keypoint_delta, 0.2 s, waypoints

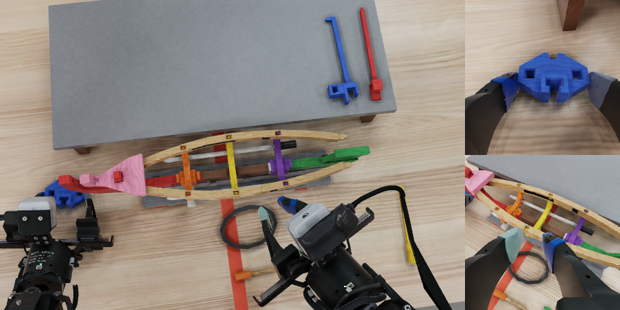R 49 655 110, -54 43 72, 80 1 60, 21. L -253 810 155, -1 48 88, 100 0 1, 62. Camera 824, 0 97 26, 100 0 0

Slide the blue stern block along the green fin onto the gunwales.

R489467523482524452488544462 L501473440512481500537489513
